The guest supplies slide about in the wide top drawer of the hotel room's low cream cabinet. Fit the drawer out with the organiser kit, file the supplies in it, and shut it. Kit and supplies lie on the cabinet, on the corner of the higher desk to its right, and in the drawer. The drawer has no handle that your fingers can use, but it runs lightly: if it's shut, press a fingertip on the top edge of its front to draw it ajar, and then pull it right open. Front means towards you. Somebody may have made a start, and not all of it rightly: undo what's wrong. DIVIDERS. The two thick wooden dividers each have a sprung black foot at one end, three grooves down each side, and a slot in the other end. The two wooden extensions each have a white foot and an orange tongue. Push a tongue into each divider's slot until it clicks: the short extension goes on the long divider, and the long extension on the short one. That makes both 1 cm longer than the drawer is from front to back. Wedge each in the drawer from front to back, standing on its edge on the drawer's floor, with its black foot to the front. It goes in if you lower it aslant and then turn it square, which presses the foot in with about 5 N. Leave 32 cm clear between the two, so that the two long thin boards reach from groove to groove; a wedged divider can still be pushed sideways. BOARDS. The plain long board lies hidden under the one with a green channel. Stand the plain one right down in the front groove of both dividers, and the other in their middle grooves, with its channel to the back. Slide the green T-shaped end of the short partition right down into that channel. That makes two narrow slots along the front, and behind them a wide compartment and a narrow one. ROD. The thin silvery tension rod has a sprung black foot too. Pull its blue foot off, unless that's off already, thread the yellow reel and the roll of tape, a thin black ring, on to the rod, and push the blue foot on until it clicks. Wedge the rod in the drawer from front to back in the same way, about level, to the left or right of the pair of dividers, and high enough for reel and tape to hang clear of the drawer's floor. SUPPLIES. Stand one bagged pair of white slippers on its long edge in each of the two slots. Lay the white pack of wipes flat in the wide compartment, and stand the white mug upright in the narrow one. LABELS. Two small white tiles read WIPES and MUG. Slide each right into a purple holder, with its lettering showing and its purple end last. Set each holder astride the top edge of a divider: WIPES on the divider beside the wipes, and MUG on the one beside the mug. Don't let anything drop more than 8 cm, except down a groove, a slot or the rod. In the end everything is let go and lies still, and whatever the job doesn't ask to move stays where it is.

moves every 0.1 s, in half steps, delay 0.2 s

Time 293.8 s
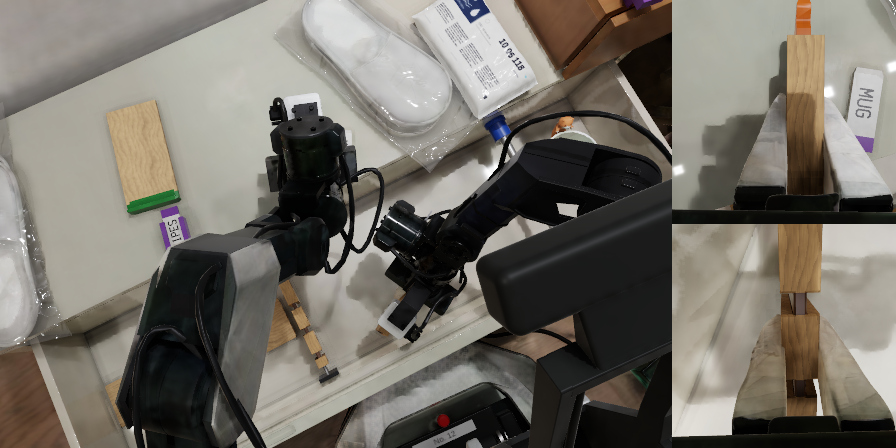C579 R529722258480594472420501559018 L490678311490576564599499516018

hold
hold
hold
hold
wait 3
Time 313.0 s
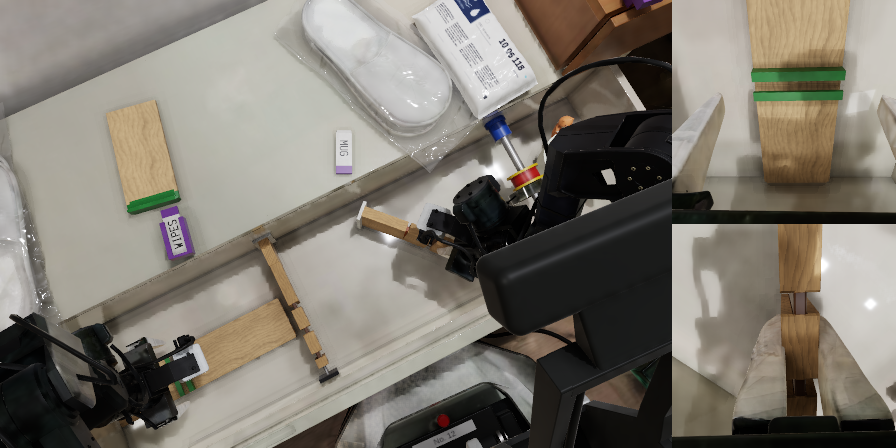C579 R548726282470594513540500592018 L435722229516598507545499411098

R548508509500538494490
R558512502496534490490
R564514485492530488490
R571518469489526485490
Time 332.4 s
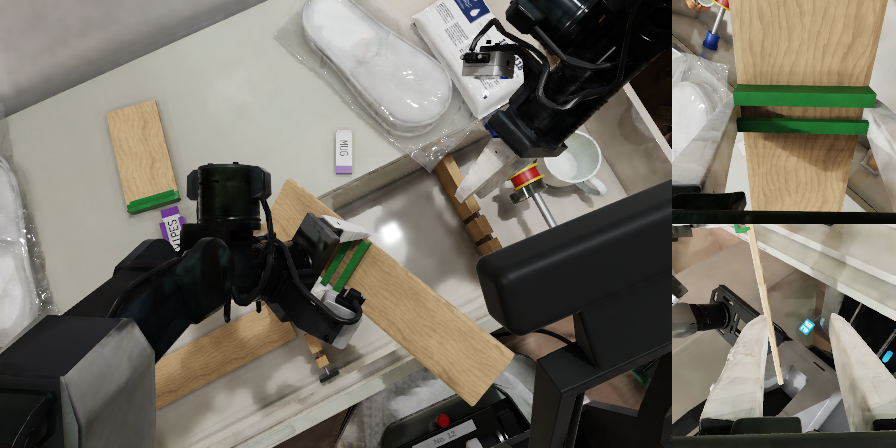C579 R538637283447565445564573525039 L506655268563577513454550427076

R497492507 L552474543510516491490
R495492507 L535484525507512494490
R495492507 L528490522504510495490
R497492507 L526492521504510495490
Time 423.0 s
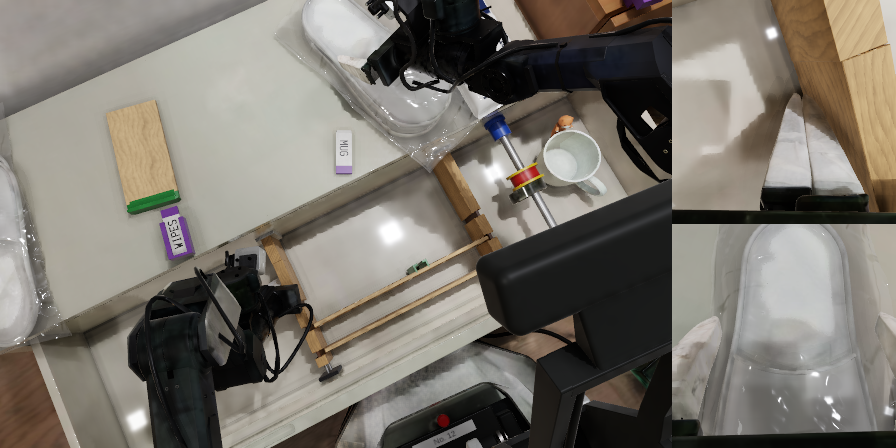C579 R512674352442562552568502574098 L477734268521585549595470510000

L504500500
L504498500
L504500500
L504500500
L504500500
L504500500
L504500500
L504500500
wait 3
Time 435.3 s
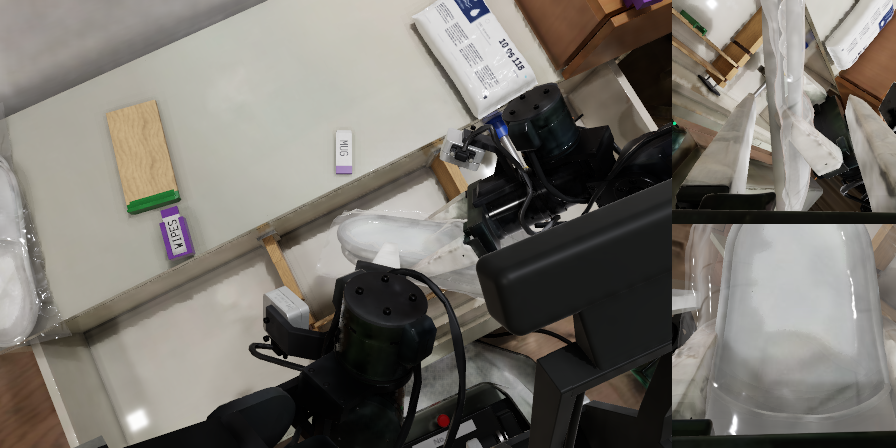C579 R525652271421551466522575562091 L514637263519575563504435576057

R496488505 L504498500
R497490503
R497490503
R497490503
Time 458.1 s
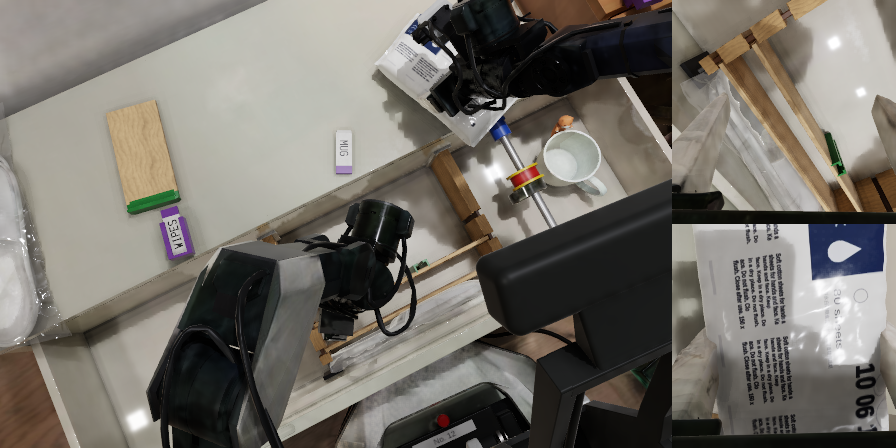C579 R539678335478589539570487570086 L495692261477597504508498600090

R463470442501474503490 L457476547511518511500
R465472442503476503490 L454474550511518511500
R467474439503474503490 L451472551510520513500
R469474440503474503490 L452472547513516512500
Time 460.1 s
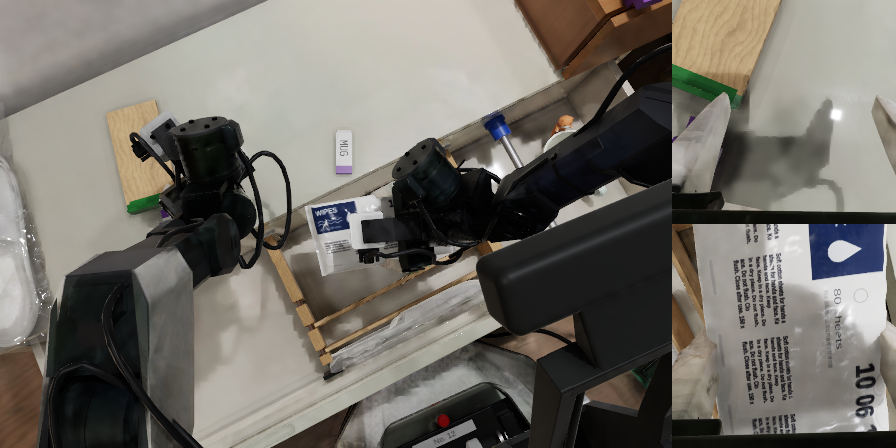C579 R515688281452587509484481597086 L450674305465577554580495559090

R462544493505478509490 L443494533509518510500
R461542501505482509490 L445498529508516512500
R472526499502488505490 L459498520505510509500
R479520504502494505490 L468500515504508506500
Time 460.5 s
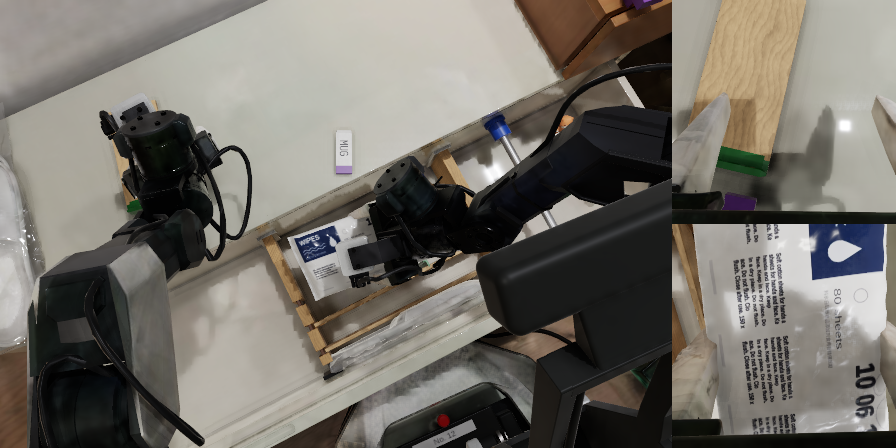C579 R509698277448586502469479593086 L440674311468571562588499547090

R480514507502496505490 L471498514504510506500
R479514509502496505490 L469498513504508506500
R484510508502496505490 L474500511505506504500
R487508505 L478498511505506504500
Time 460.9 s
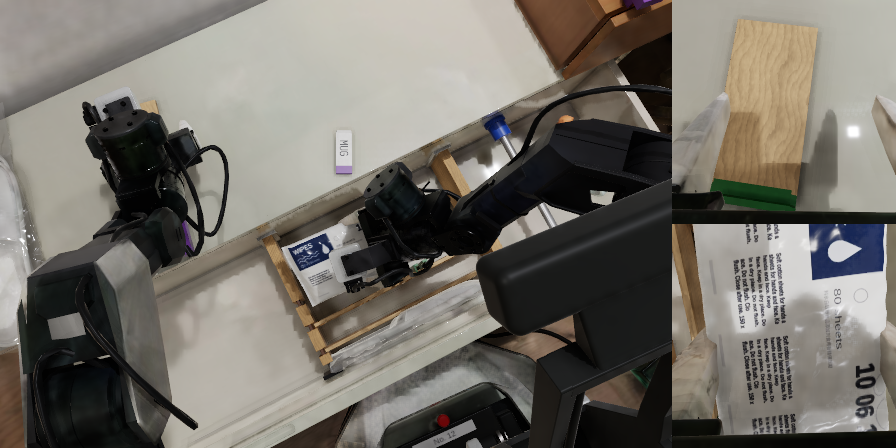C579 R507704277448585500465479591086 L435674313470569565591501542090

R488504504503498503490 L482498508503504503500
R484500507 L482498508503504503500
R484498507502498505490 L484498508503504503500
R484498507 L484498508503504503500
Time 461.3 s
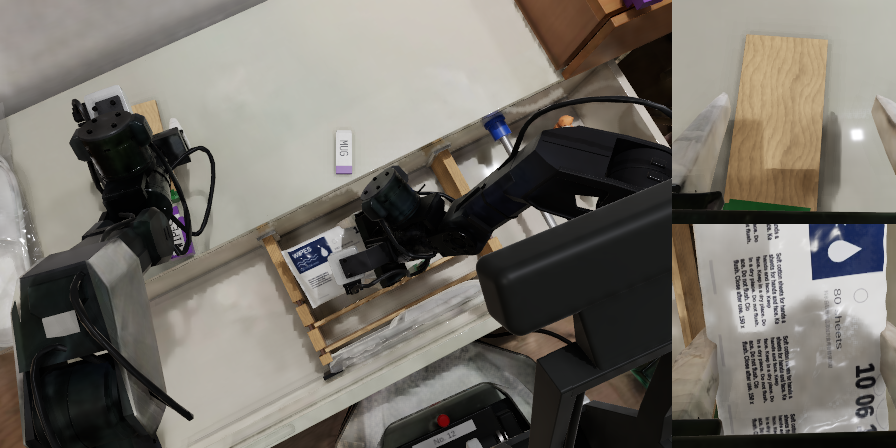C579 R507709276448586499463478590086 L432674314471568568593502538090

R486496507 L486498507
R486490507 L490496504
R487486505 L495496502
R489486506 L497496503
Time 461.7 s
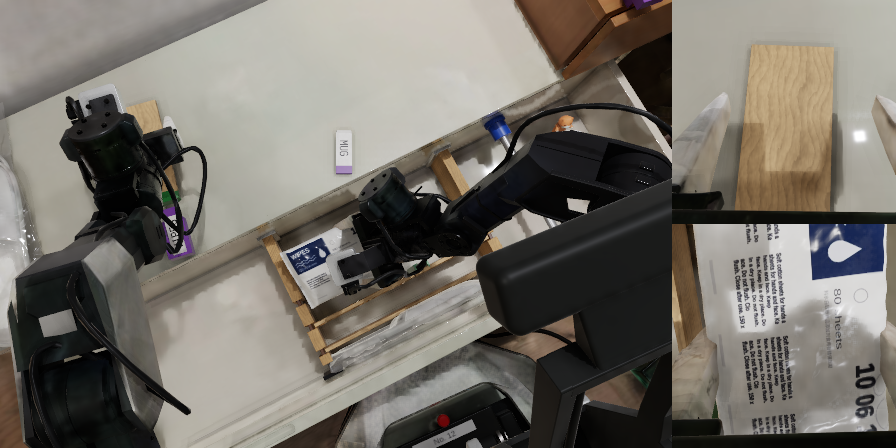C579 R506711276448585499462478590086 L429675315472567569593503535090

R489484506 L497496503
R489484506 L497496501
R490486504
R490486504
R491484505
R491484505
R490486504
R490486504
R490486504
R491484505
R490484504
R491486505
R491486505
R490486504
R490486504
R490484504
R490484504
R491486505
R491486505
R490486503
R492486503
R491486505
R489492506500498504490
R489498506
R487500510
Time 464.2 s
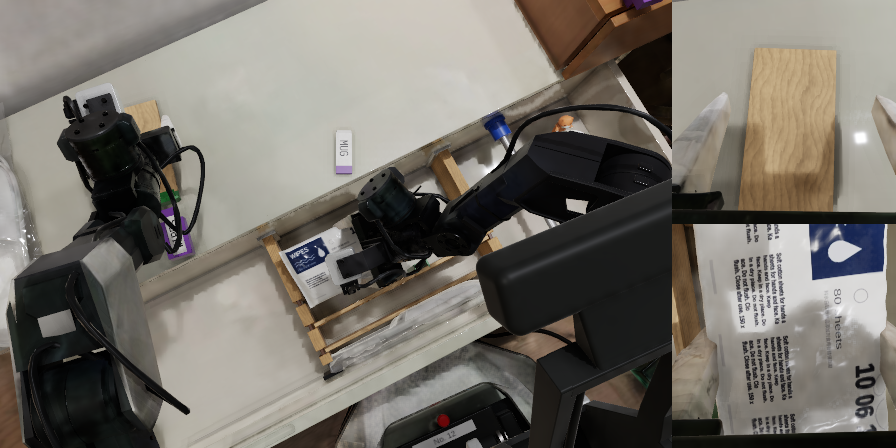C579 R505711277447585498462478590086 L429674316472566569593503535090

R486500507502500505490
R484500507501498507490
R485498509501498507490
R487498512
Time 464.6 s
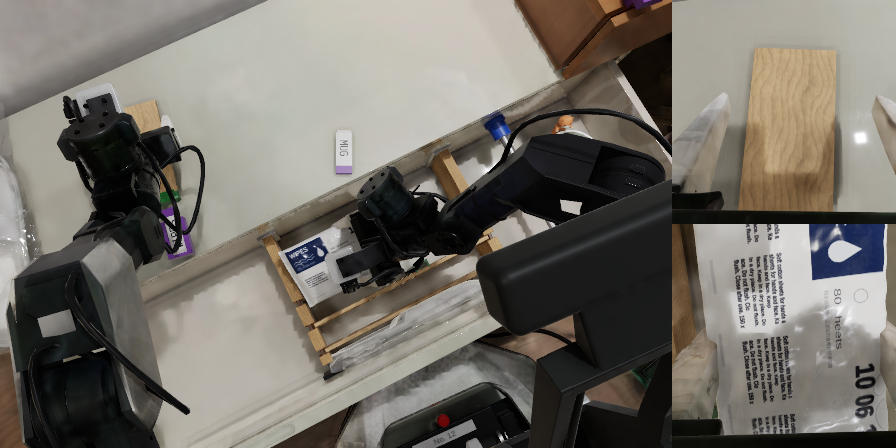C579 R505714277446584498461478589086 L429674316472566569593503535090

R487498510
R485498509
R485498509
R485498509
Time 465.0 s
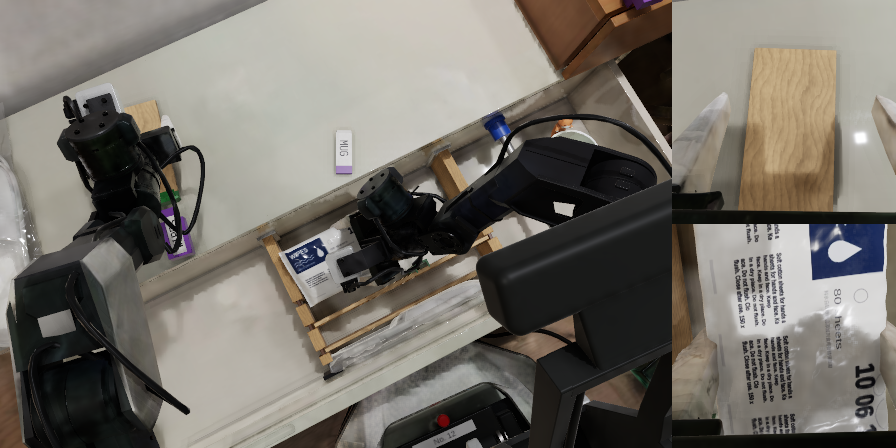C579 R504717277446584497461477589086 L429674316472566569593503535090

R488500508
R489500506
R489500506
R488500508
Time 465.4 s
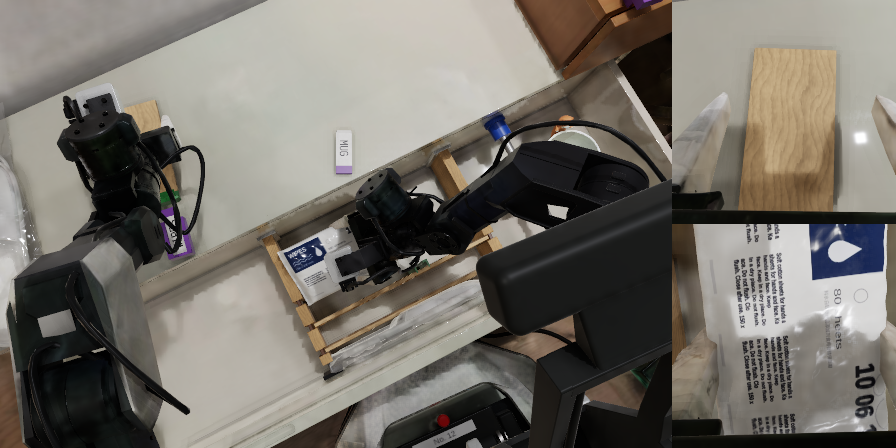C579 R504719278446584498461477589086 L429674316472566569593503535090

R487500510
R487500510
R488498508
R489498506
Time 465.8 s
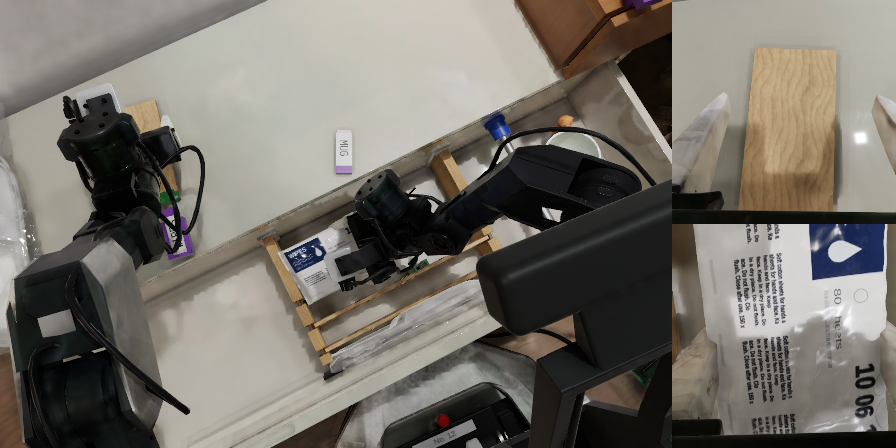C579 R504722279445584498461477589086 L429674315472566569593503535090

R488500508
R488500508
R488500508
R486500507
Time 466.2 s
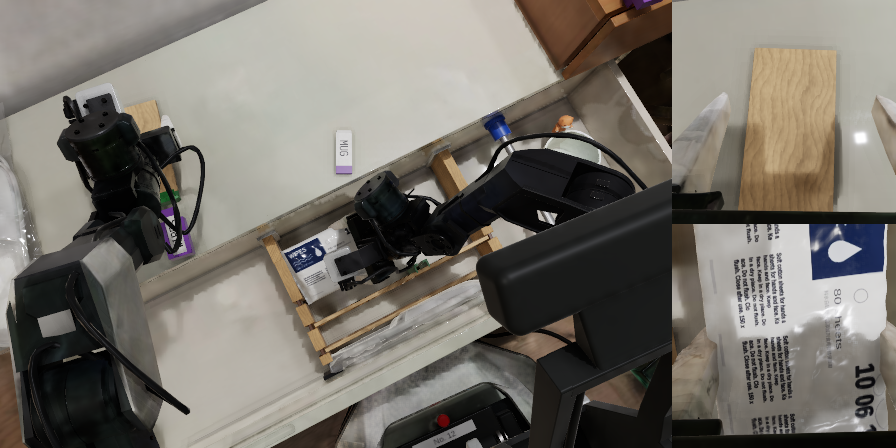C579 R504725279445584498461477589086 L429674315472566569593503535090

R486498507
R488498508
R488500508
R487500510
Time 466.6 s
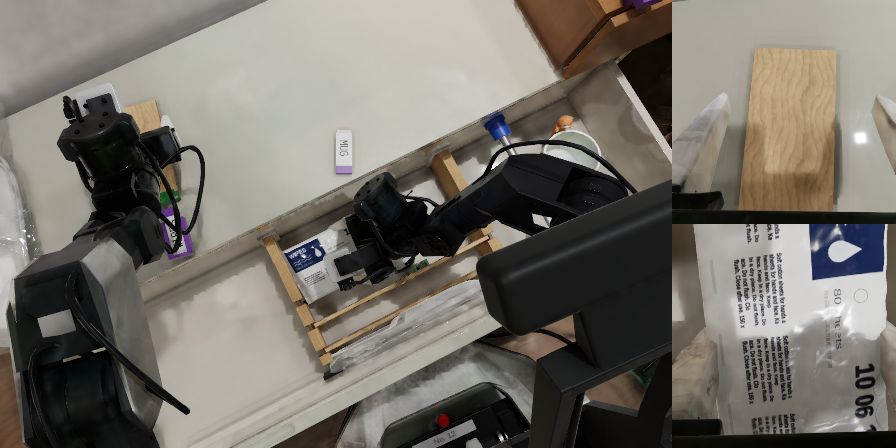C579 R504728279445584498461477589086 L429674315472566569593503535090

R488500508
R488500508
R486498507
R486494507
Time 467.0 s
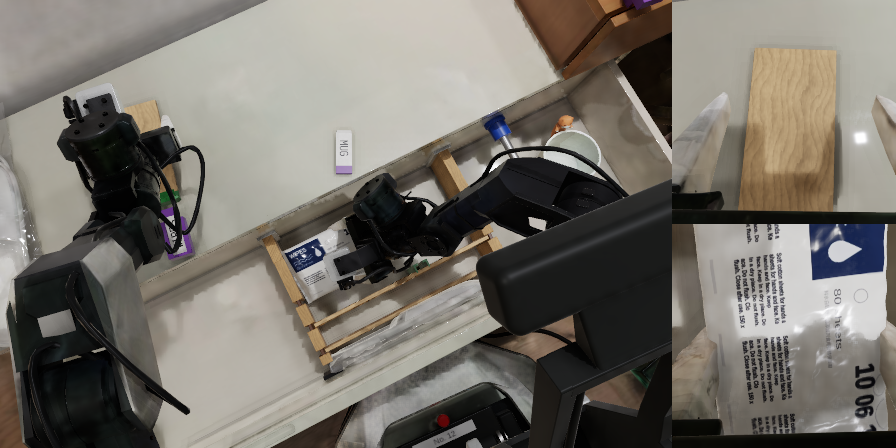C579 R503730279445584498461477589085 L429674315472566569593503535090

R486488507
R489484506
R489484506
R489486506
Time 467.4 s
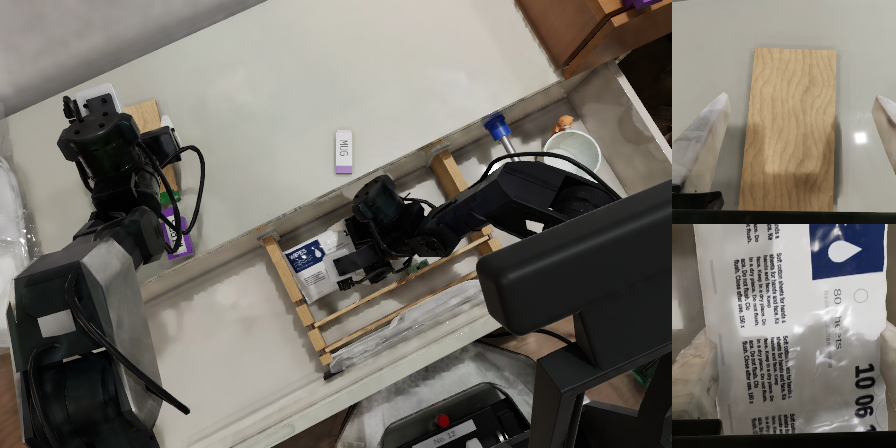C579 R503732279446584498461477589085 L429674315472566569593503535090

R489486506
R489486506
R489484506
R489484506
R489486506
R489486506
R489486506
R489484506
R489484506
R491488505
R491488505
R491488505
R491488505
R491488505
R491488505
R491488505
R491488505
R494490504
R495494502
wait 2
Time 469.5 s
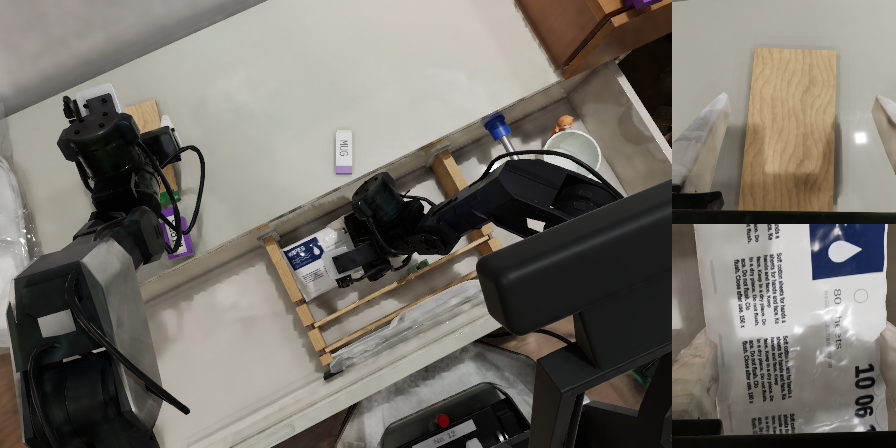C579 R503731280445583498461476589085 L429674315472566569593503535091

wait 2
L492522510501500503500
L487538516
L485548515
L493532508
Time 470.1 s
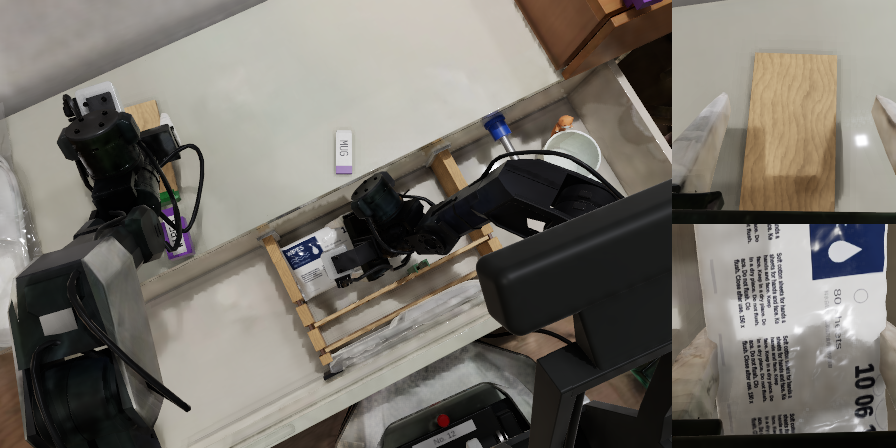C579 R502731280444583498461476589085 L428675317471565570593503535091

L494520508
L495518511
L494518510
L496524505
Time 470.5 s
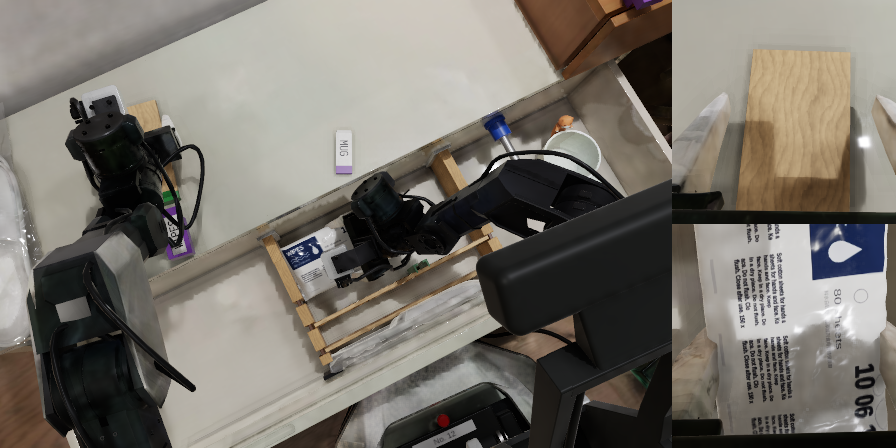C579 R502731280444583498461476589085 L427681319471565570593504536091

L496520505
L498516506
L498514506
L498516506
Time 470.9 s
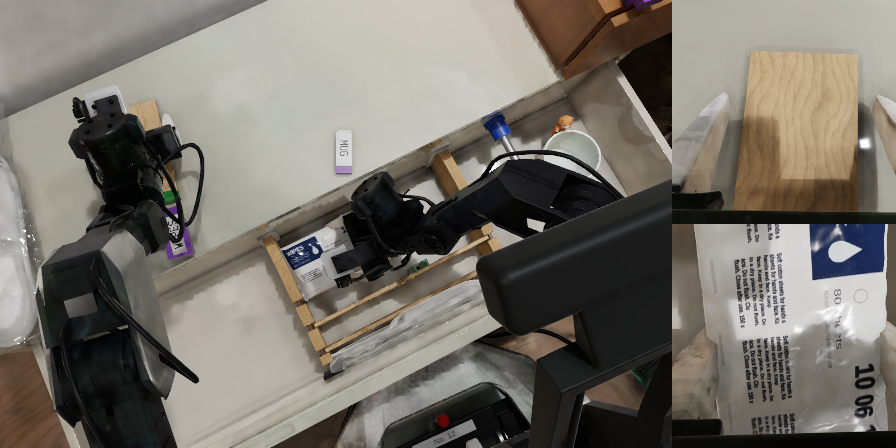C579 R502731280444583498461476589085 L426685320471565570593504536091

L498512504
L499506502
hold
L500500500499502502460
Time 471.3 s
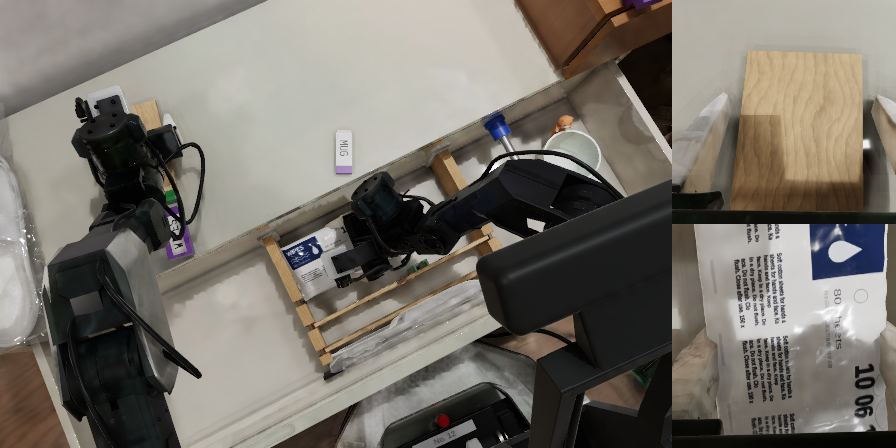C579 R502731280444583498461476589085 L425687321471565570593504536091

L498502499499502502460
L500502500500500500460
L500502500500500500460
L501502498498500499460
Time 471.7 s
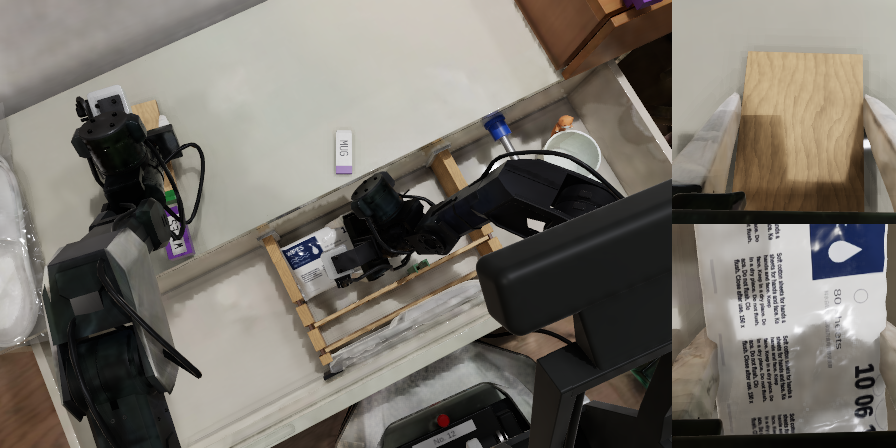C579 R502731280444583498461476589085 L425687321471565570594504535076

L499504497498500499460
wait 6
R502506496
R502514494
R502510496500502500515
R503508499500500500515
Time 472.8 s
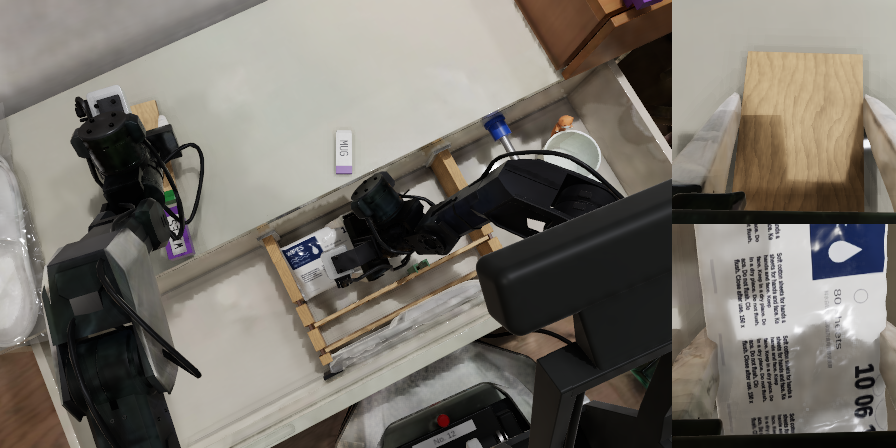C579 R502731280444583498462476589085 L425687321471565570594504535076

R502502501500500500511
hold
R504502502
R504502502
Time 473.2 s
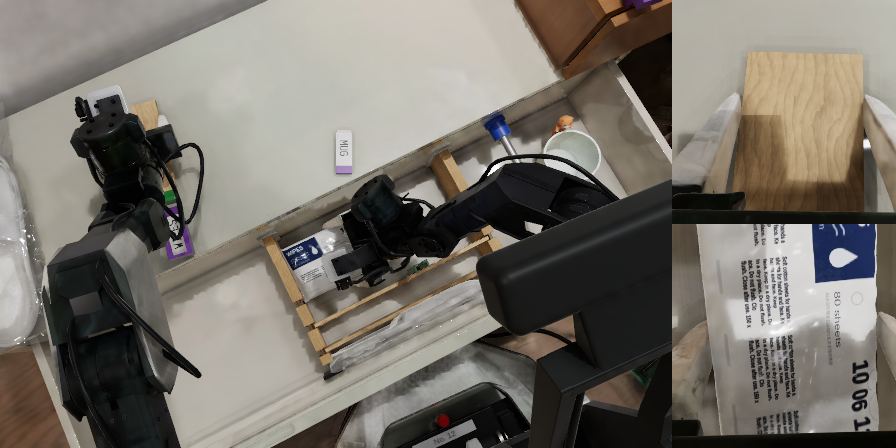C579 R502732280444583498462476589098 L425687321471565570594504535076

R504502502
R508474497
R511444494
R507436492
R505432493498502499500
R509432495
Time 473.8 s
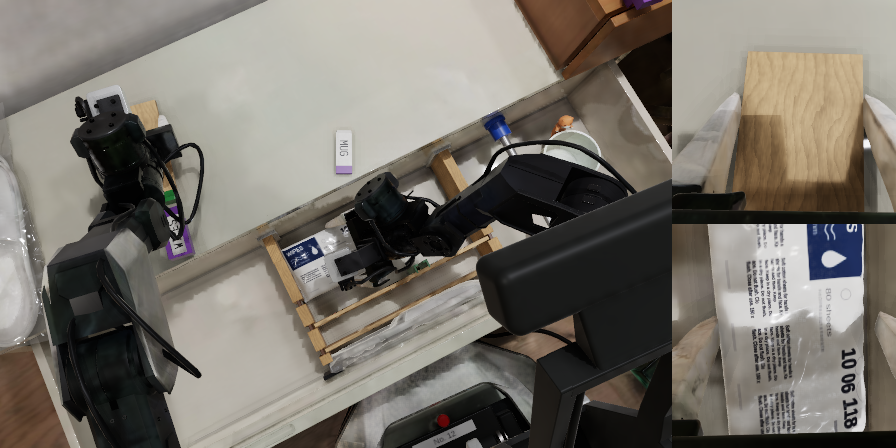C579 R503724278444583498461475589098 L425687321471565570594504535076

R509430495499504497500
R519414501489514495460 L511464500501498498490
R536404506479522494460 L520430499504496495490
R547396523474524494460 L549406501511492489490
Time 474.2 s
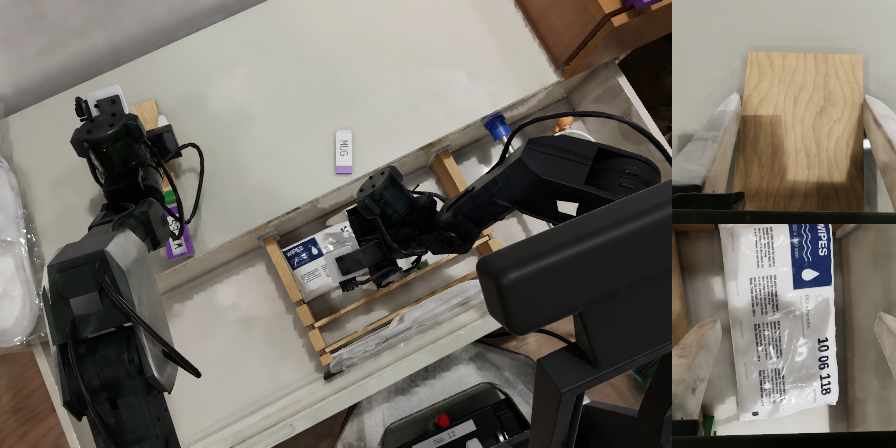C579 R505710277445583497465481592084 L425687321471566570594504535076

R554398533473526493471 L574392509518488488490
R559406546473528491484 L594402508519488484490
R561412551473526491495 L600416504518488482490
R553428550477524493500 L590436502518490483490
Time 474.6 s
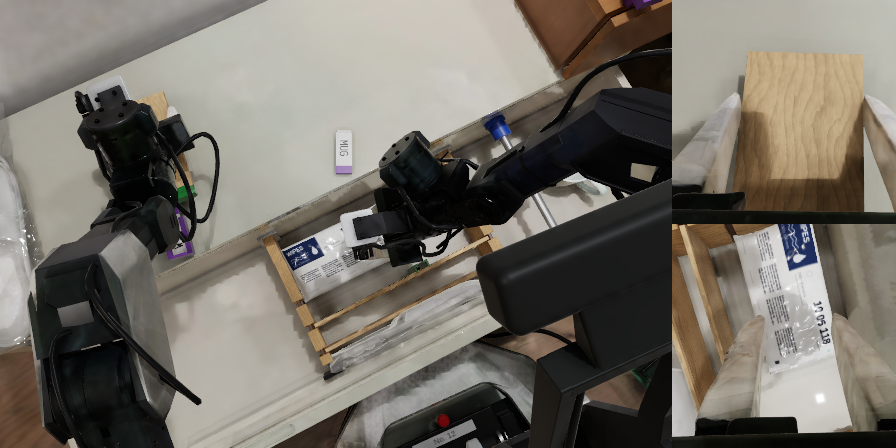C579 R514690282448585490482501598037 L437672319472565571590493543076

R546442547481520492500 L580446505517492485490
R541448543481518492500 L573454502514490486490
R540452545481520494500 L575462503515490485490
R539450548483520495500 L576464503518490483490
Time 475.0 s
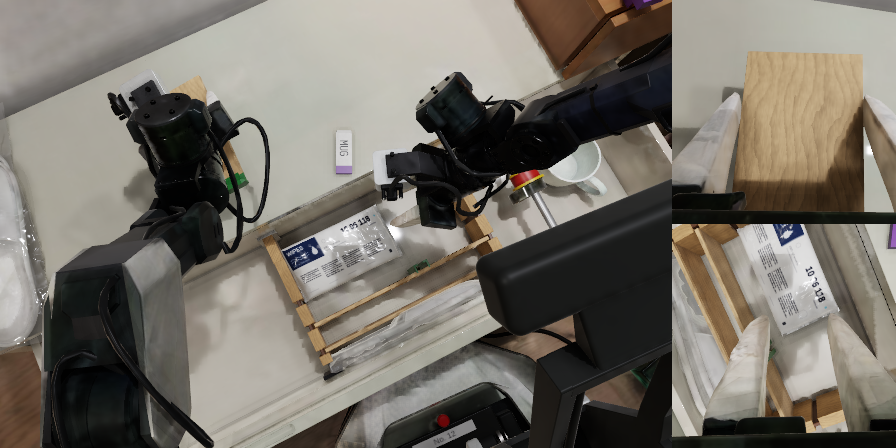C579 R523677290451585483496518598037 L453664319473562573585479549076

R539450548485520494500 L575468501517490485490
R537452546483520495500 L577474501517490485490
R537454546483520495500 L579478502518488483490
R539458546483520493500 L580484500515488485490
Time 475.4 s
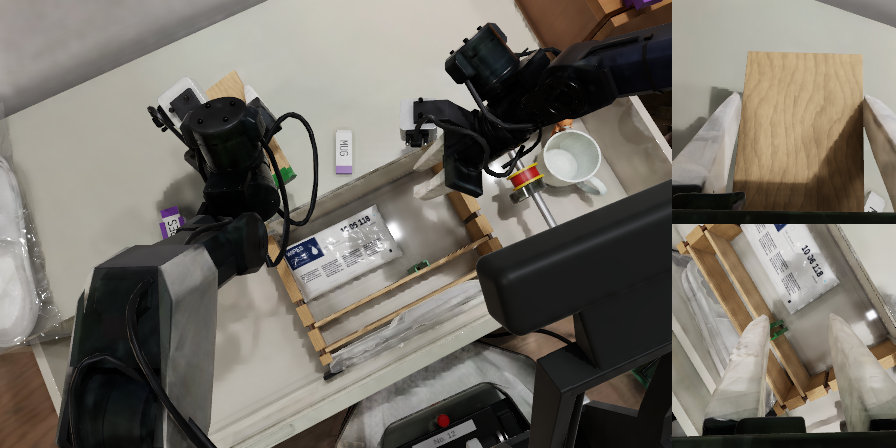C579 R531668297451584477510531594037 L467661318473558577577466553076

R537458541483520495500 L581492498513490484490
R536458539483520495500 L581494498514490482490
R535458536483520493500 L578492500516490483490
R532460533483520493500 L580492500515490485490
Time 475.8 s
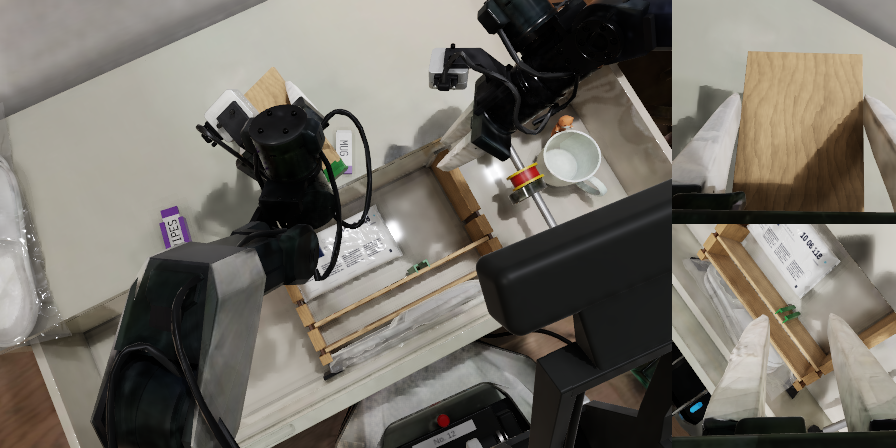C579 R537661304451583473521542588037 L480660318472555579569454556076

R532460528483520495500 L581494498515488485490
R533462524483520495500 L580492500516488483490
R530462517483520493500 L579488502517488481490
R527462509483520493500 L577484501516488483490
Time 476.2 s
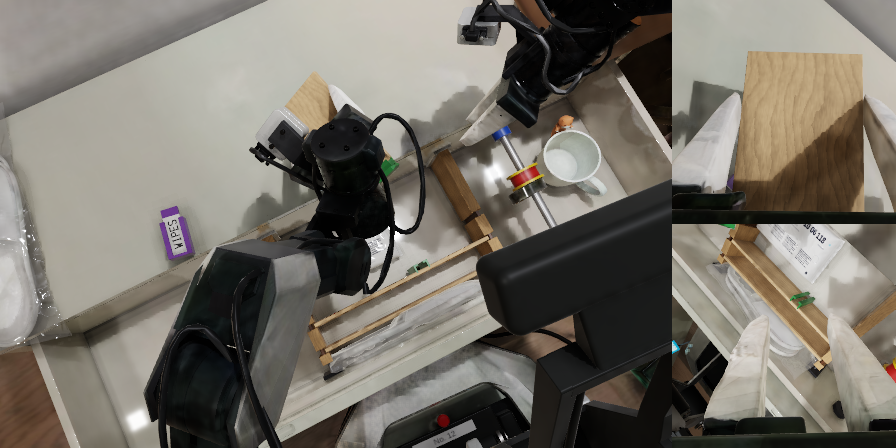C579 R543653309450581468534552578037 L495662317471551581559443557076

R524464505484518496500 L571482501515490485490
R519476506491512496500 L549484503512492487490
R508492501494506498500 L538482503511492489490
R500502496496506498500 L533476505513492490490
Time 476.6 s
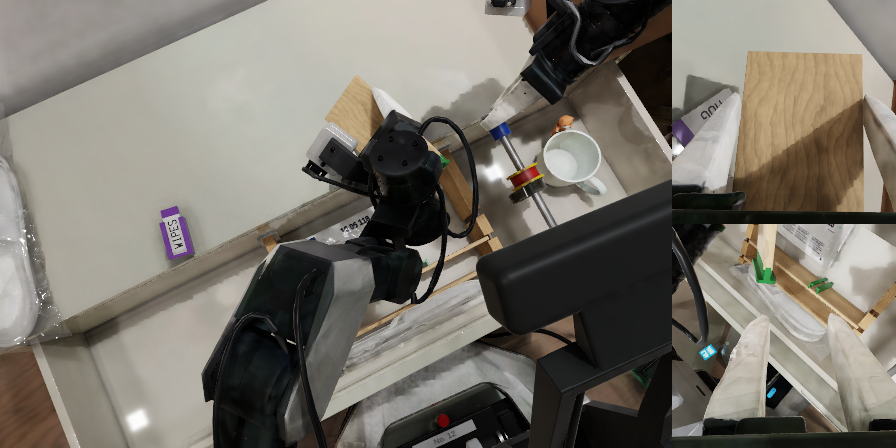C579 R548646310449578465545559567037 L509662316471549582549434556076

R499506493496506498500 L535476504511494489490
R501504492496504498500 L530480501508494490490
R500502494 L523480503507494494490
R500502496496502498500 L518482503507494494490
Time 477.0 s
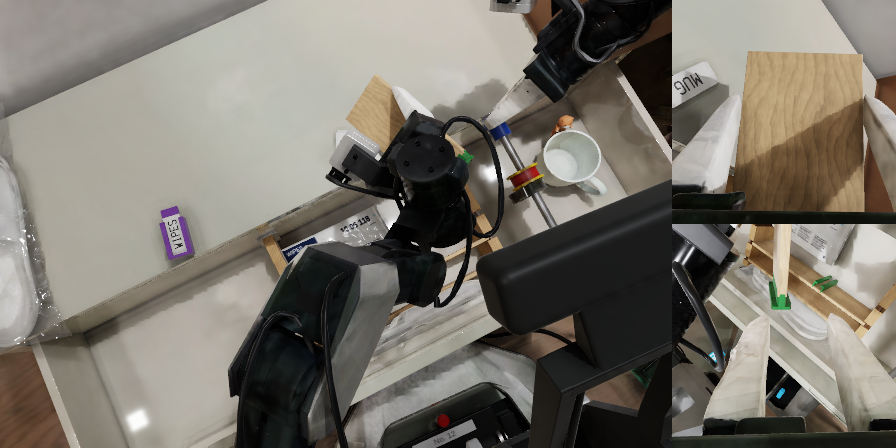C579 R548646309448578465548561563037 L515661316470547583544429555076

R500502496 L516480502509494495490
R500504496497504497500 L516480504509496495490
R500504496 L516482502507496494490
R500504496 L514482502507496494490
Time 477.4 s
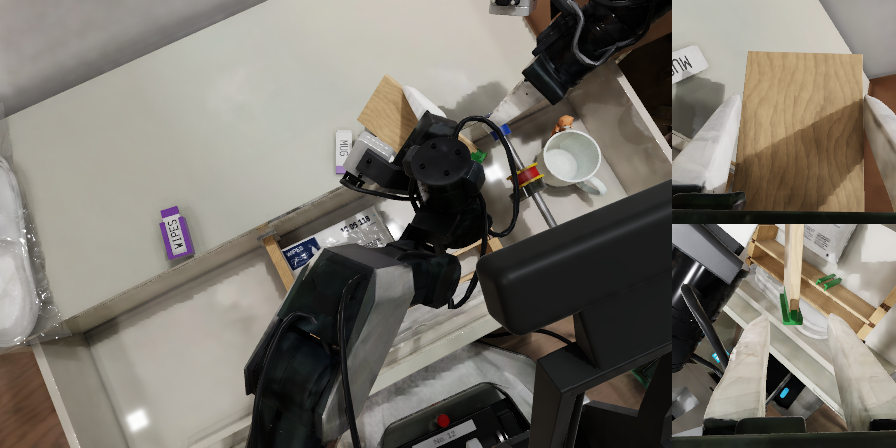C579 R548646308448577464549562562037 L519661316469545584540427555076

L507482503506496496490
L503482503504496495490
L498482504504496495490
L498482504
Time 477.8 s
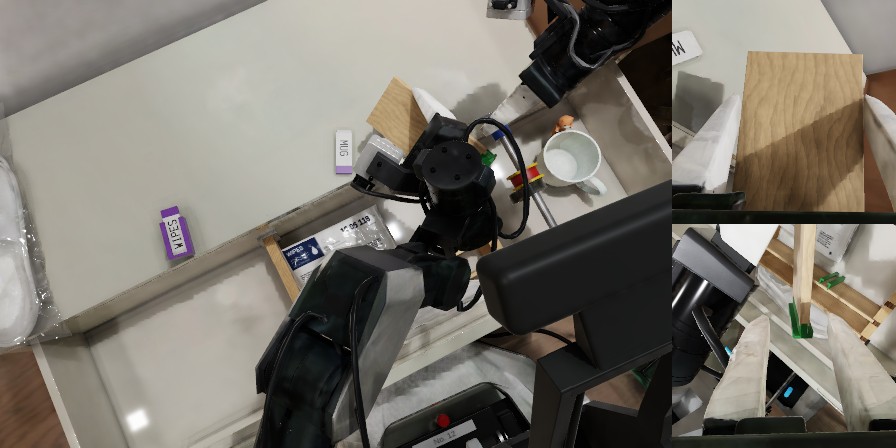C579 R547647308448577463550562561037 L521661316469545584539425554076

L498482504
L498482504
L498482504
L498484504
L499490502
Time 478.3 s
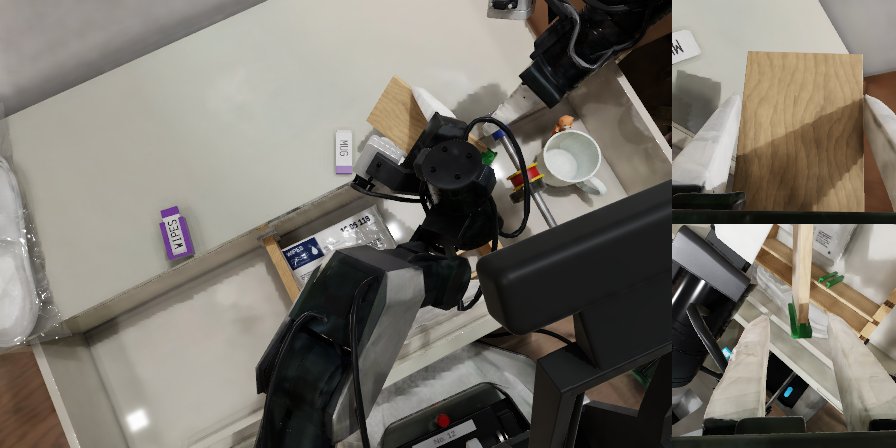C579 R548647308448578464550562561037 L521660316469545584538425554076

L499494502
hold
hold
hold
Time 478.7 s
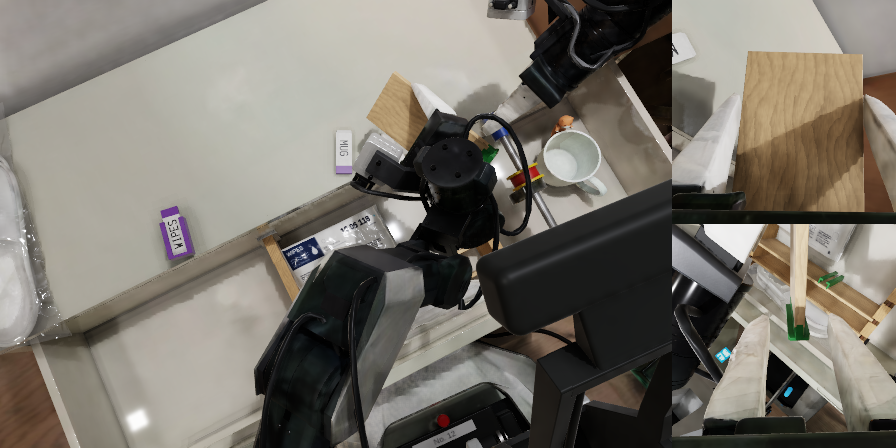C579 R548647308448578464550562561037 L521659316469544584537424553076

hold
R495516491497502501500
R491530485
R491536479
R493522484
R494518489
R490518492499500502500
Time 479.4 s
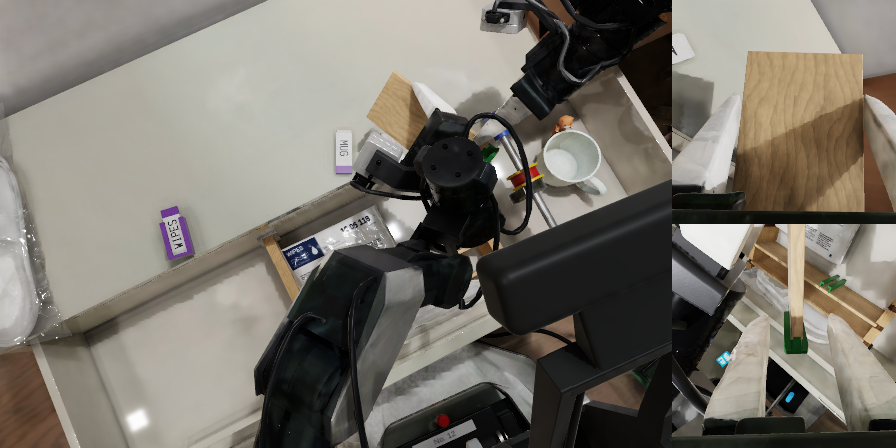C579 R546651306447577464551562560037 L521659316469544584537424553076

R489518489
R492518488
R491518490
R493518491
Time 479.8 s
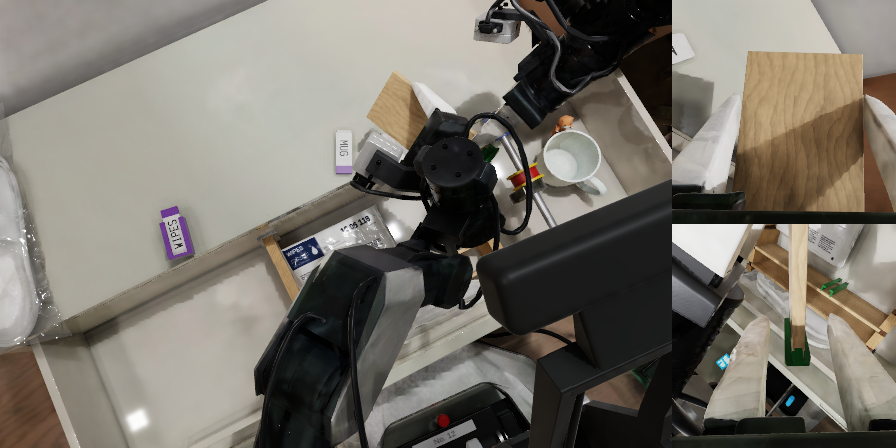C579 R544653304446577465550563560037 L521659316469544584537424553076

R491518490
R494514493
R496508494
R499506497
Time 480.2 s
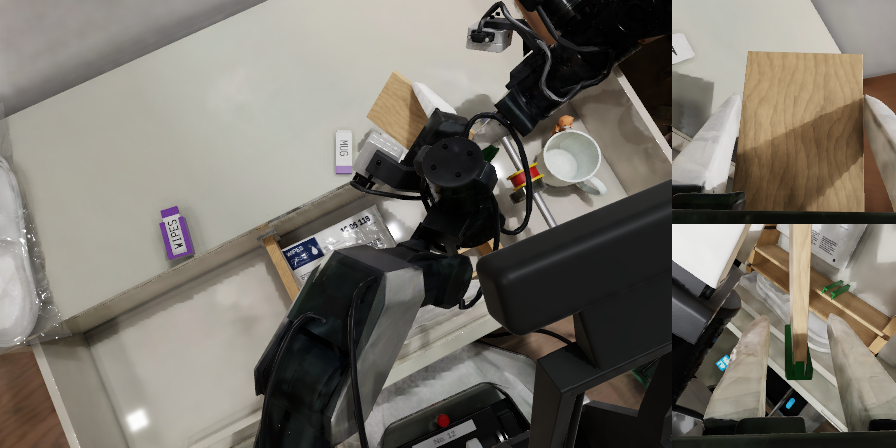C579 R543656303446576464550563560037 L521659316469544584537424553076

R499504497498500499463
R499504497498500499463
R499504497498498499479
R499504497497498501493
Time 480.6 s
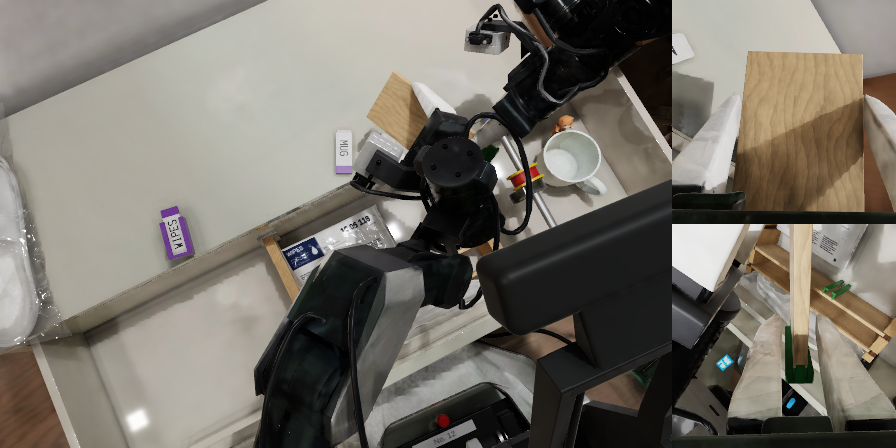C579 R543656303447577465551562560008 L521659316469544584537424554076

R499504497497500501493
R500502496497500501493
R500502496
R499502497
R500502496
